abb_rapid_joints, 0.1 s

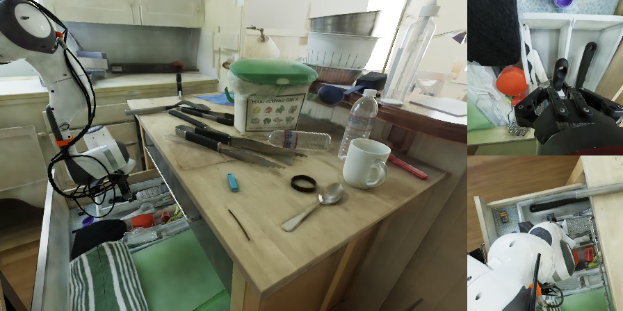R joints 36 66 -19 -112 -55 194 102, 483 204 -336, 22 1 -98, 29 96 7, 27. Camera 197 -636 312, 66 59 -48, 68 -73 4
MoveAbsJ [35.9,66.1,-19.2,-112.0,-54.8,194.3,101.8], vmax, fine, tool0;
g_MoveTo 26.6;

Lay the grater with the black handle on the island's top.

MoveAbsJ [45.6,60.1,-23.6,-121.9,-51.7,196.8,105.5], vmax, fine, tool0;
g_MoveTo 0.2;
